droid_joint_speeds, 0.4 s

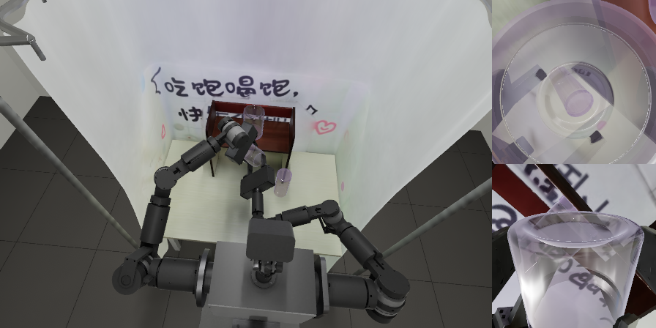R joints -25 114 152 69 -9 -95 68, 526 41 297, 99 8 -9, -12 69 -72, 72. L joints -32 98 17 -41 -124 76 -109, 543 75 329, 31 -28 -91, 82 -41 40, 80. Camera -183 49 1310, 56 3 -83, 9 -100 2

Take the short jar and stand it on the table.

[-0.01, -0.01, 0.00, 0.00, 0.00, 0.00, 0.01, 0.00, 0.00, 0.00, 0.00, 0.00, 0.00, 0.00, 0.00, 0.19]
